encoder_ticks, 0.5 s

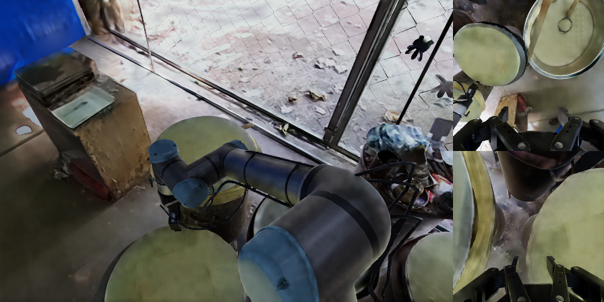R joints 92 -59 92 -117 -86 -57, 611 -67 41, -12 7 -99, -85 52 14, 53. L joints 71 -125 111 -104 -81 -16, 386 294 426, 49 0 -87, 1 100 1, 88. Camera 160 58 895, 54 -38 -75, -58 -82 0
3096,1377,3095,721,1072,1402,53,2860,623,3308,868,1130,1867,88

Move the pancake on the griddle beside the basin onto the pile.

3096,1385,3095,714,1072,1402,52,2860,623,3308,868,1130,1867,88
